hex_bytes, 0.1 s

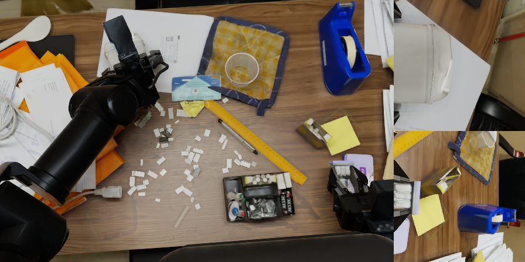R 312 820 80, -6 62 78, 100 0 7, 34. L -163 898 366, -23 82 53, 92 1 40, 105. Camera 911, 0 98 21, 100 0 0

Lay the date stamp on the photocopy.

83D77684082B7F97D5D3F8247FC73E80080080005B
